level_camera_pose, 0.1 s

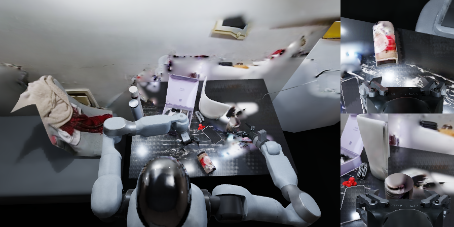R 454 1190 623, -33 51 80, 93 0 38, 102. L 122 1211 463, 31 94 -17, -92 24 -32, 92. Camera 1309, -1 85 52, 100 2 0
R613797406467551580593500538102 L530803366531594483408524468092

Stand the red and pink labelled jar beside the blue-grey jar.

L534799362536592482411528463092
